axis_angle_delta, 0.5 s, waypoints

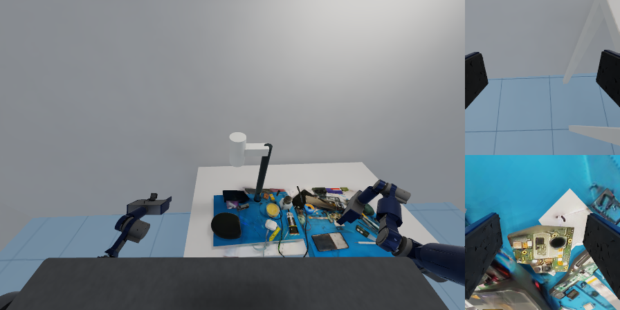R 486 -619 23, 0 0 -100, -69 72 0, 64. L 560 389 96, 72 1 -69, 0 -100 -2, 86. Base. Camera 114 -2 844, 73 0 -68, 0 -100 0

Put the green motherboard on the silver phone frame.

right position: 0.0 0.1 -0.9; gripper: 6.4
left position: 0.0 0.0 0.0; rotation: -0.36 -0.93 -0.10 0.1
base: 0.0 0.0 0.0
